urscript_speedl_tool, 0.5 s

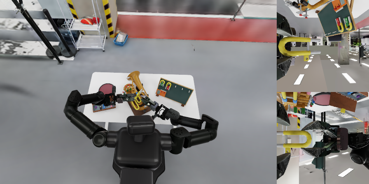R 16 1126 545, -79 0 61, 0 -100 0, 62. L -29 1126 546, 99 0 10, 0 -100 0, 45. Camera 1415, -1 88 47, 100 1 0

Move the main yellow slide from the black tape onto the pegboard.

speedl(in_tool([-0.001, 0.000, 0.044, 0.00, 0.01, 0.00]), a=5) # right
rq_move(91) # right
speedl(in_tool([0.000, 0.000, 0.000, 0.00, 0.00, 0.00]), a=5) # left
rq_move(169) # left
